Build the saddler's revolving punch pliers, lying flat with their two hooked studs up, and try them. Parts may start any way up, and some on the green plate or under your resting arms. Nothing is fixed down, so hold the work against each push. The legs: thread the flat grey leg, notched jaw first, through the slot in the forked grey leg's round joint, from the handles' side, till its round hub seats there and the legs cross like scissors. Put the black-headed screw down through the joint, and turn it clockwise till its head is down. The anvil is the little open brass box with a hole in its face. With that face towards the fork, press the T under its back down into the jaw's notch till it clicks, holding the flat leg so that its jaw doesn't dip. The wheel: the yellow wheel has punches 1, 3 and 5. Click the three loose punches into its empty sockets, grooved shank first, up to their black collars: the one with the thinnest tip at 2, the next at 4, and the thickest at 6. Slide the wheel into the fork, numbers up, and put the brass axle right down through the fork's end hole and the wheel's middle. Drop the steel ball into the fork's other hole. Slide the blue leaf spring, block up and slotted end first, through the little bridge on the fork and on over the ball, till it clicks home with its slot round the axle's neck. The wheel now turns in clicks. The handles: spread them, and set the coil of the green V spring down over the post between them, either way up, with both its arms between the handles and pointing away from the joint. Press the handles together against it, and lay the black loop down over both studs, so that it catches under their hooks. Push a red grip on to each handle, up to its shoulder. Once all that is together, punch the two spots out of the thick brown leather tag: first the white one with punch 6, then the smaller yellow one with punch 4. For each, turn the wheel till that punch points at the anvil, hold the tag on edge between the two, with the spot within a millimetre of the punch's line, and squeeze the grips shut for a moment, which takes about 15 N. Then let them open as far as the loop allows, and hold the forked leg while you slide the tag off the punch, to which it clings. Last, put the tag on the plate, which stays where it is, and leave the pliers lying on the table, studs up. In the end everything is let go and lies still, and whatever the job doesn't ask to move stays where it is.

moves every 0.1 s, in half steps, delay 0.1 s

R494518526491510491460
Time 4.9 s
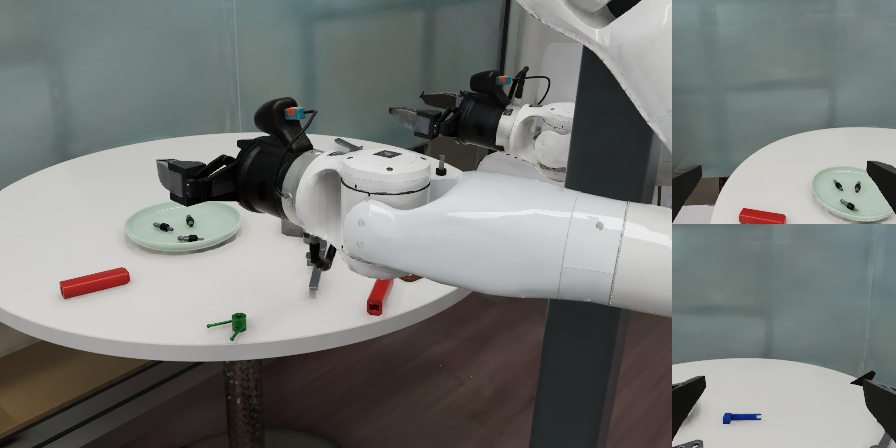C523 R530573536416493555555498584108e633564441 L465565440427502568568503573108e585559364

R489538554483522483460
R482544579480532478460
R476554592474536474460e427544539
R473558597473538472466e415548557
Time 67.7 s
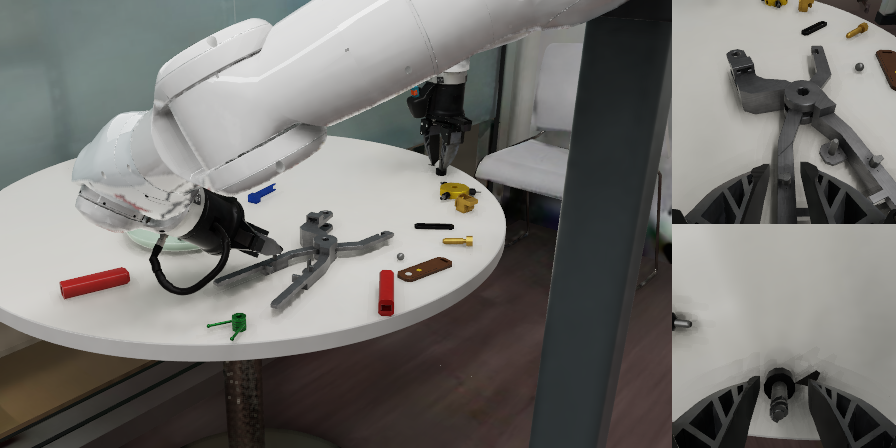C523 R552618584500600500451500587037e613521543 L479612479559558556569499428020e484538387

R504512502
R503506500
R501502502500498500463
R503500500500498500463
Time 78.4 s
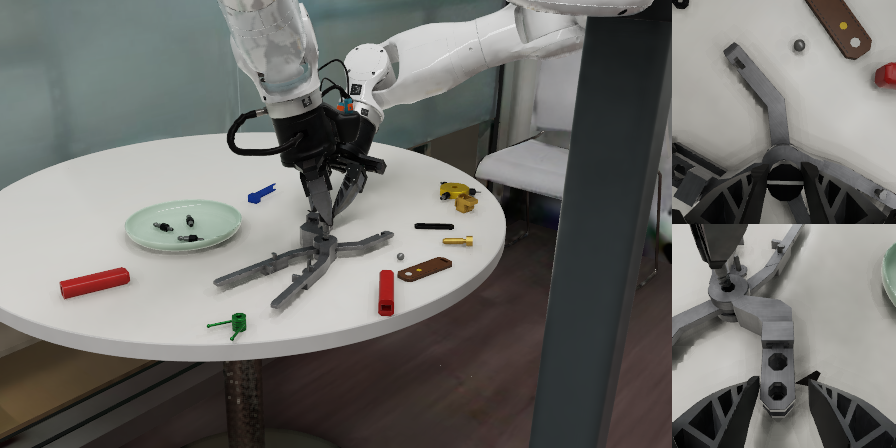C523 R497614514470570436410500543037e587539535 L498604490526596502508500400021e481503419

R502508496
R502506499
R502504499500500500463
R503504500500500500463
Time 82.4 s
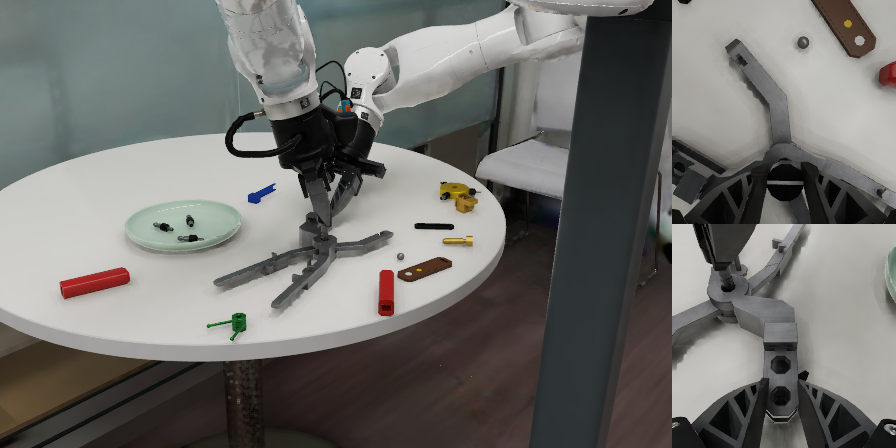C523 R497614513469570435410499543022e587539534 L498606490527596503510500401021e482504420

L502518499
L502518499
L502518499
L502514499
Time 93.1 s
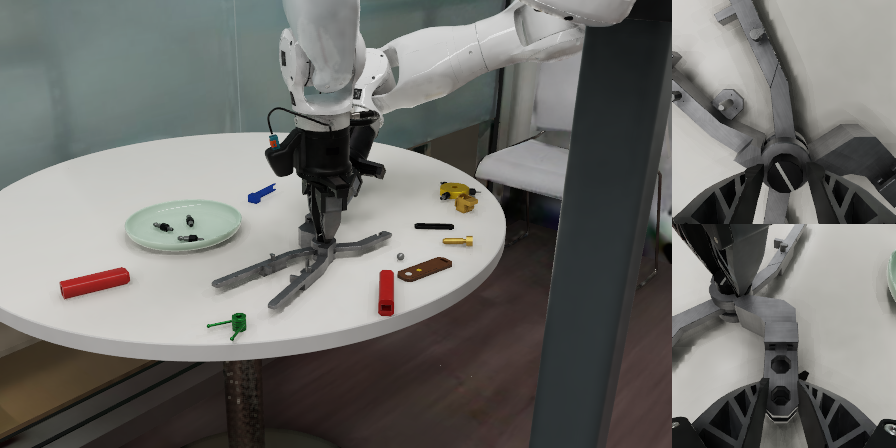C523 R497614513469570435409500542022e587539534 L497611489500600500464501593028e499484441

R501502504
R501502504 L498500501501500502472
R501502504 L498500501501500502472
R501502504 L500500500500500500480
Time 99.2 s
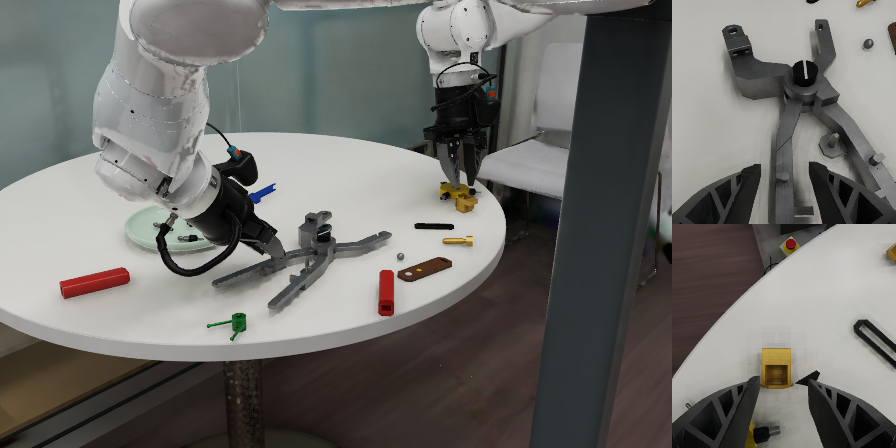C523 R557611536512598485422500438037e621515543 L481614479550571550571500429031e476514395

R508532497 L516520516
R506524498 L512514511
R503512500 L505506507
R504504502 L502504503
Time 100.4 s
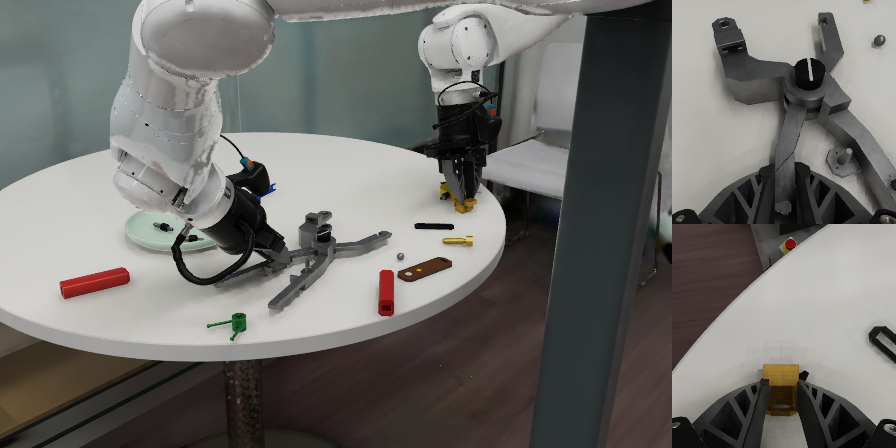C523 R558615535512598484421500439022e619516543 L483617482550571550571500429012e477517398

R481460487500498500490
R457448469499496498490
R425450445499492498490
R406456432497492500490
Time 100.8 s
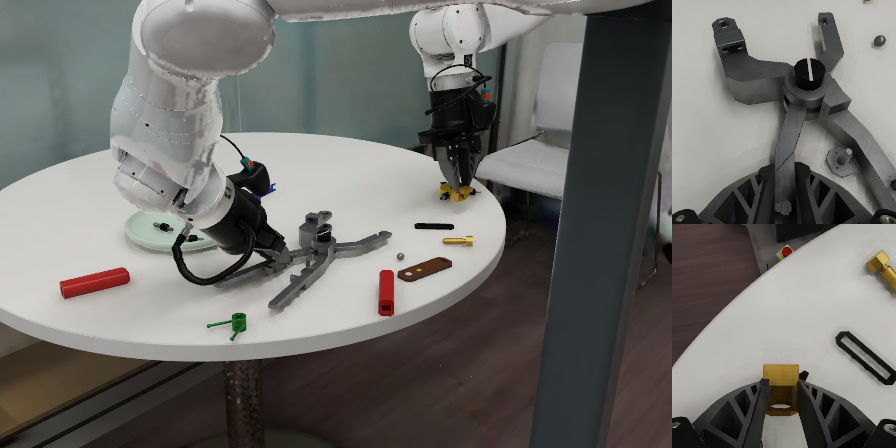C523 R551607529515598484422501437022e613515544 L483617482550571550571500429012e477517398

R396474421497490500490
R397490426499492498490
R399512422496492498490
R399526424496492498490
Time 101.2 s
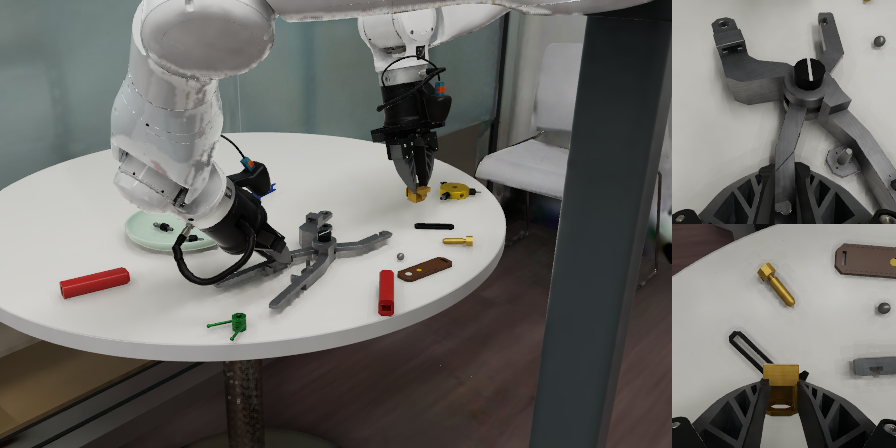C523 R530604512516597482427500432022e592517543 L483617482550571550571500429012e477517398

R420542438498494497490e393510465
R438548453498496497490e413508466
R471532486
R492510499
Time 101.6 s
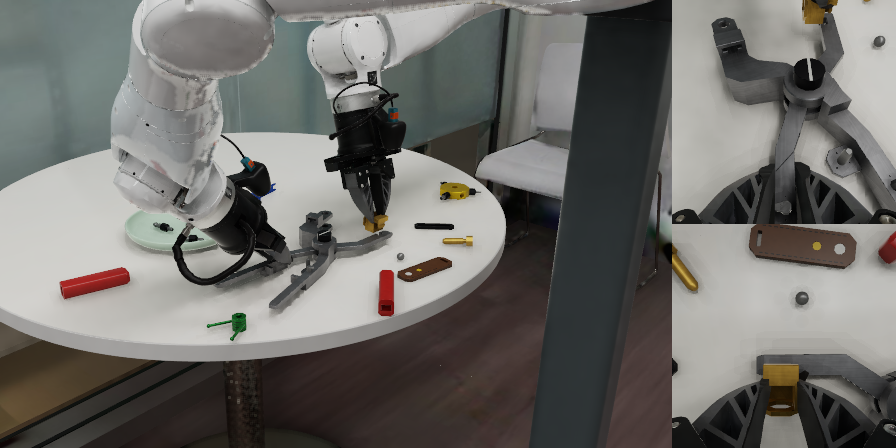C523 R517611502519596481429500430022e575520537 L483617482550571550571500429012e477517398

R502502503
hold
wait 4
R504504502
R505506504
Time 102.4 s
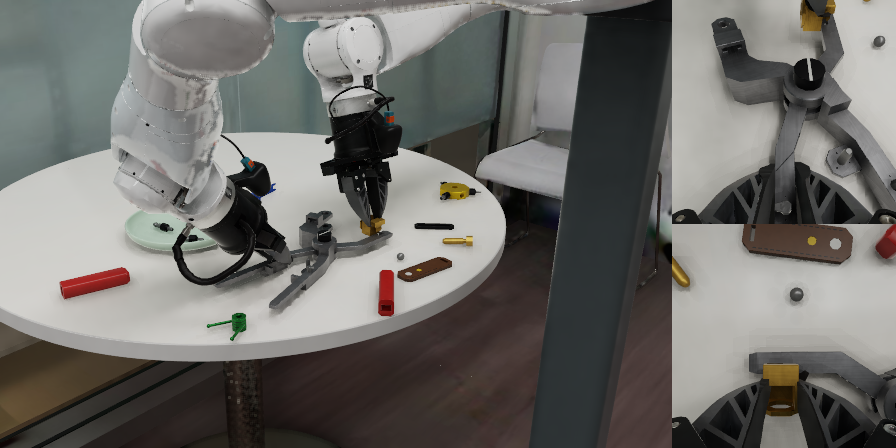C523 R517612502519596481429500430022e574520537 L483617482550571550571500429012e477517398

R504506502
Re496492501
Re494490499
hold
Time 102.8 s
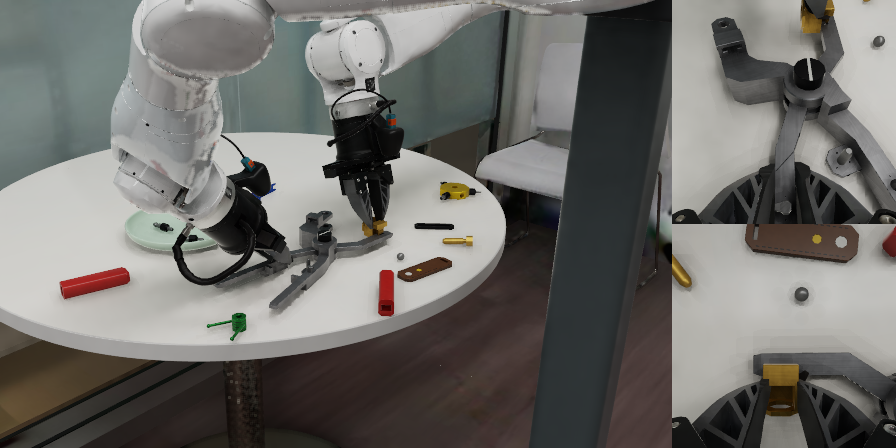C523 R518613503519596481428500430022e574520537 L483617482550571550571500429012e477517398

hold
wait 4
R500498500499496498490
hold
R500504500
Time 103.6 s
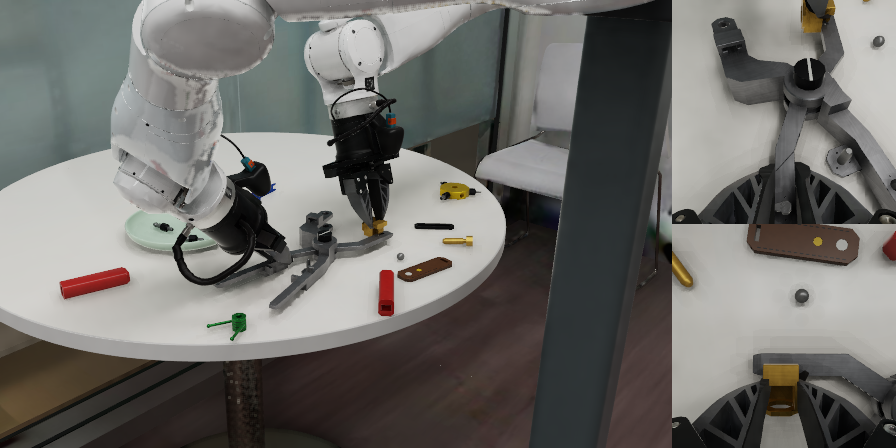C523 R517612502520596481430500429022e574519537 L483617482550571550571500429012e477517398

R501510502
R501514502e491490497
R502514503e491488497
R500500500
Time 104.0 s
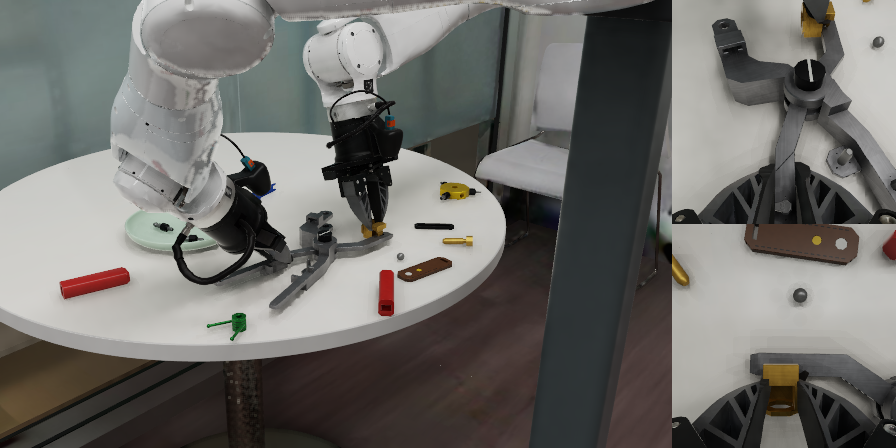C523 R517613502520596480430500428022e573518536 L483617482550571550570500429012e477517398

R500500500
hold
hold
hold
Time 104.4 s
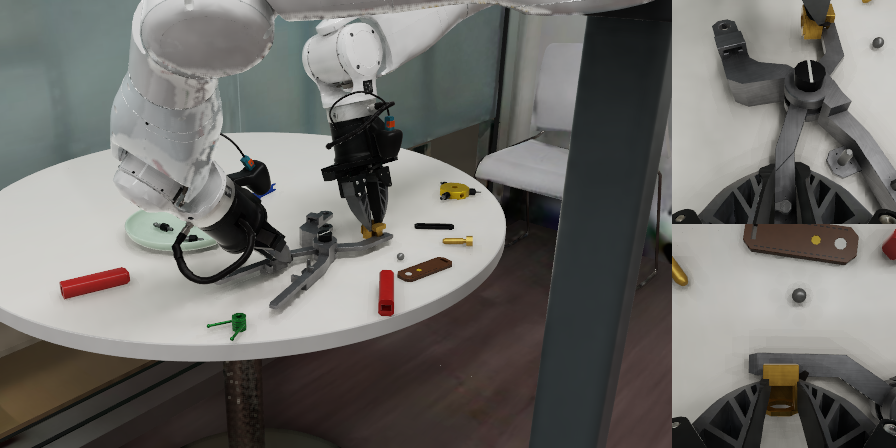C523 R517613502520596481430500429022e572517536 L483617482550571550571500429012e477517398

R501498502
R502494503
R505494504498502501490
R506496505
R504498502
Re498490501
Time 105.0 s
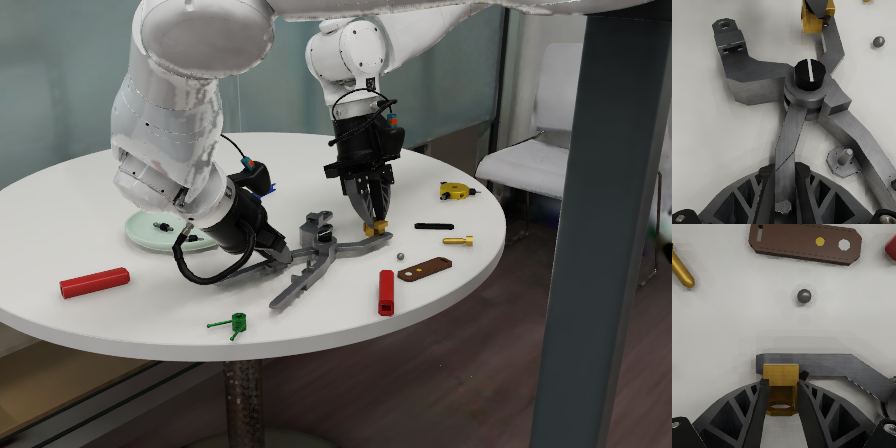C523 R518613503519596480429500429022e573517537 L483617482550571550571500429012e477517398

hold
hold
hold
hold
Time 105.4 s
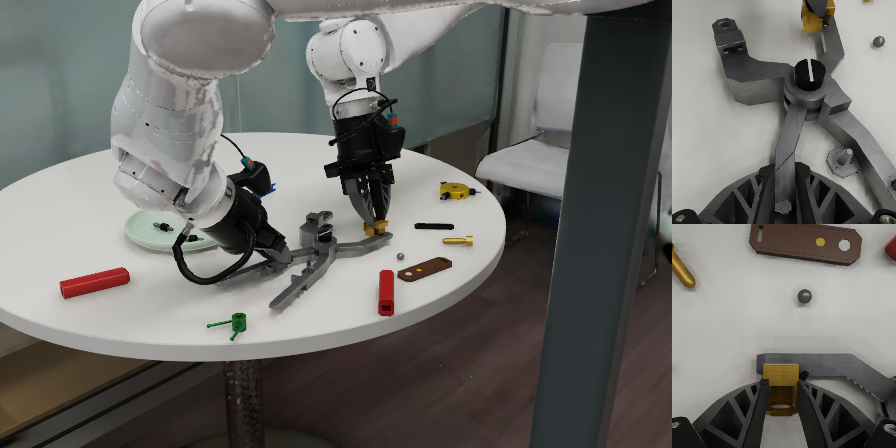C523 R518613503519596480429499429022e573516537 L483617482550571550571500429012e477517398

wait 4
R500502500503502500490
R499504498
R500506500
R500506500
R501506502
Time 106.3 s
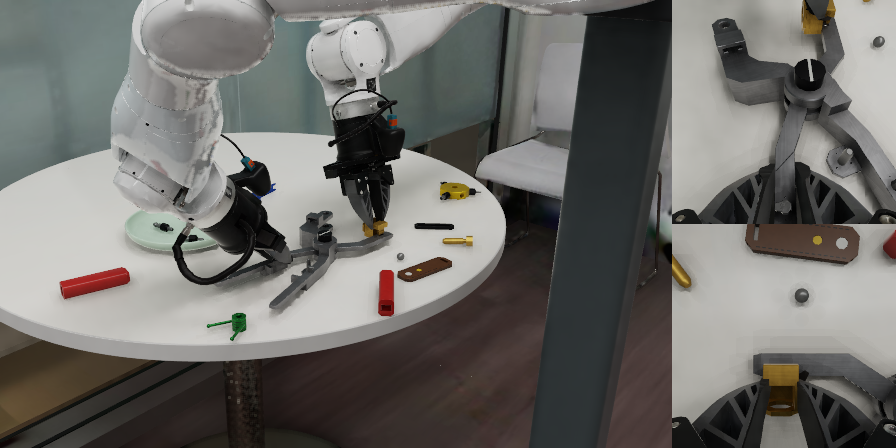C523 R518613502519596481429500430022e573516537 L483617482550571550571500429012e477517398

R501504502
R501504502
hold
R501506502
R501510502
R500500500
R500500500
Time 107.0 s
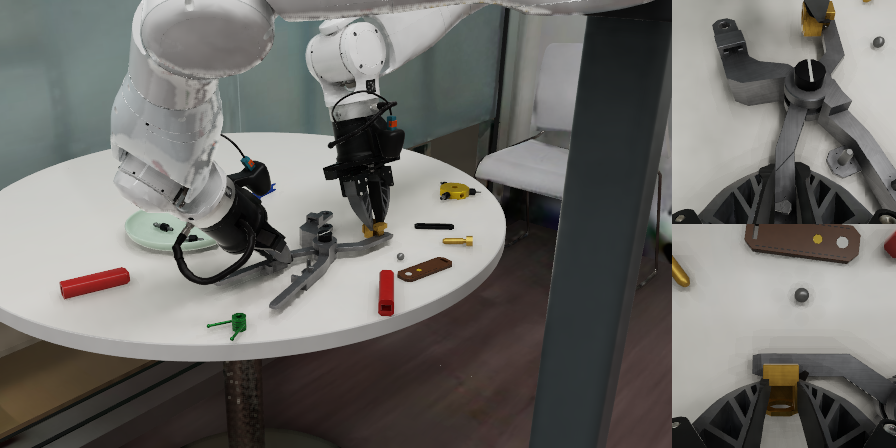C523 R518613502519596481429500430022e573516537 L483617482550571550571500429012e477517398

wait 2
R501500502
hold
R502500503
hold
R503502500
R503504500
R501504502
R501506502
R501508502
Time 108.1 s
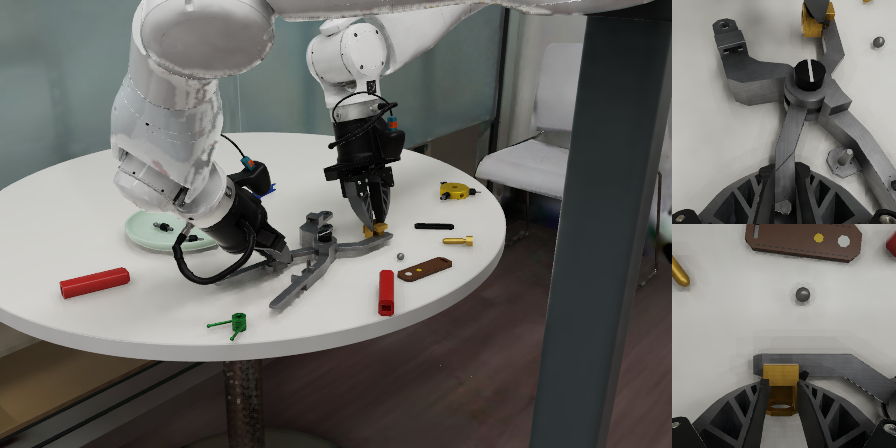C523 R518614502519596481429500430022e573516537 L483617482550571550571500429012e477517398

R501510502
R503510500
R503510500e494496499
R503510500e494496499
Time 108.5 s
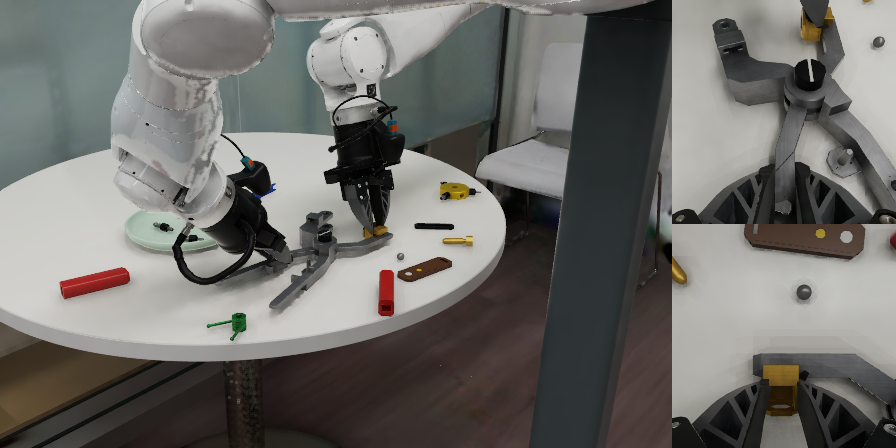C523 R518616502518596481429500430022e572517536 L483617482550571550571500429012e477517398

R501508502
R501508502
R500500500
hold
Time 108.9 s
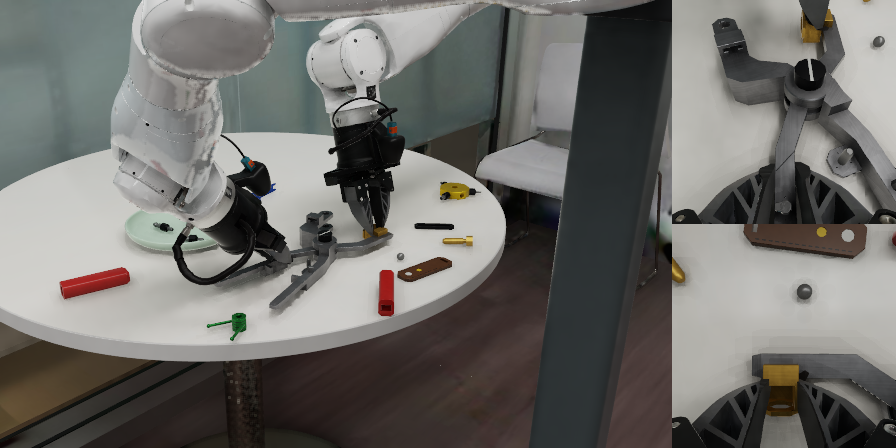C523 R518616502519596481429500430022e572516536 L483617482550571550571500429012e477517398

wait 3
R501500502
R501500502500500500514
R501500502500500500508
R501500502500500500505
hold
hold
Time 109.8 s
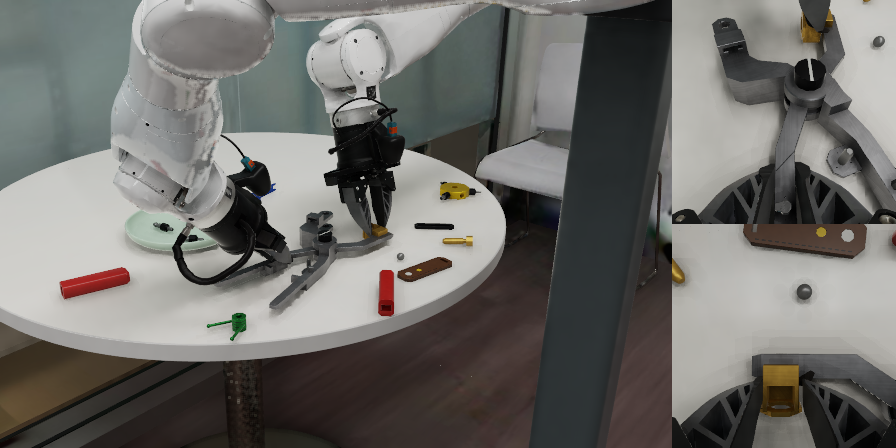C523 R518616502519596481429500430029e572516536 L483617482550571550571500429012e477517398

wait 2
R497490502
R495480503
R493468507
R491458509
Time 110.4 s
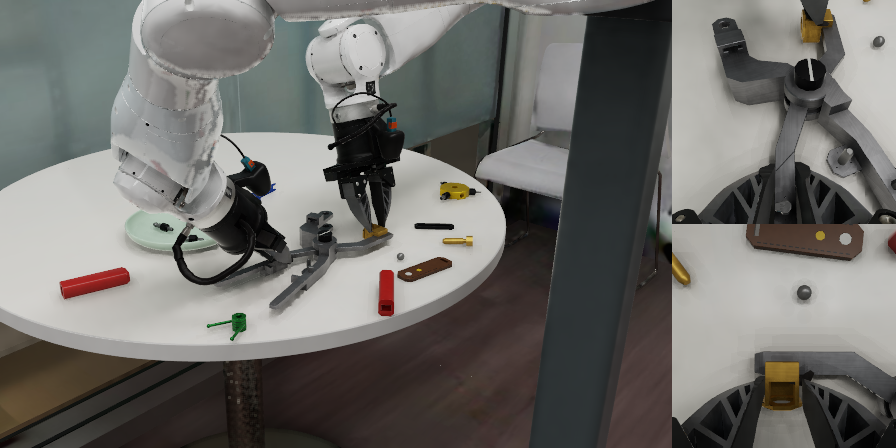C523 R518612503519596481429500430029e572514537 L483617482550571550571500429012e477517398

R492472506 L498500501
R495490503 L500500503500504500490
R508490529496518501539 L509468503500502500518
R516482557493538500539 L521438505500498500518
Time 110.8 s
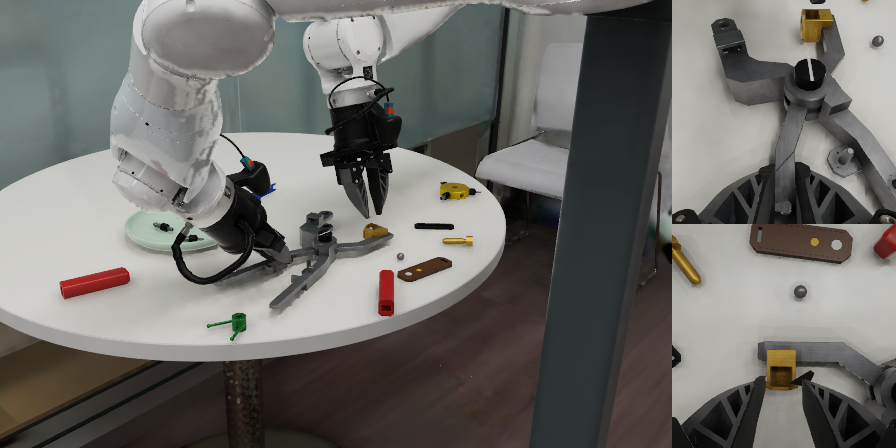C523 R518608505518596478426499433042e576512539 L484616481551571548570499429014e477515398

R521474593490558502526 L551428535503496500514
R522468604488568504506 L576438564503494500500
R525468619488574504500 L599456582503496498500
R523466613486574505500 L597472591502498499500e505518538
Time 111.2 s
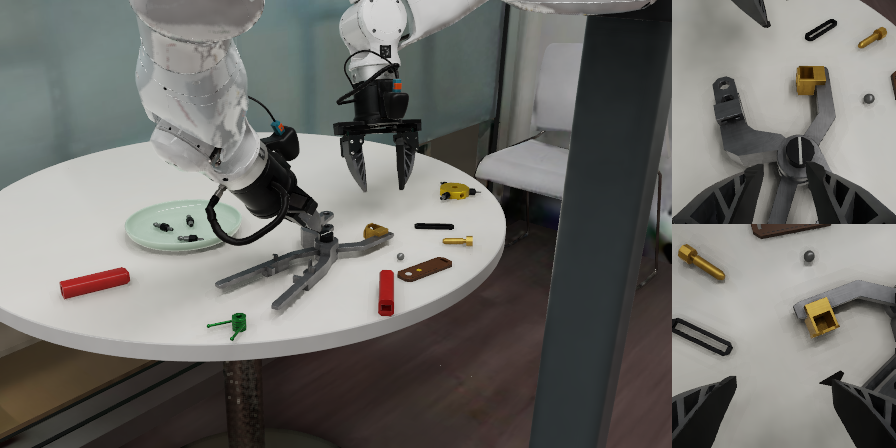C523 R522603524504593465404493472067e592511544 L497605492548571551574500432028e476511398

R525466617487574502500 L600488594502498499500e510534549
R525466617487572502500 L602492597503496498500
R526468618487572502500 L602500594502496499500
R528468620487574502500 L601504596502498499500
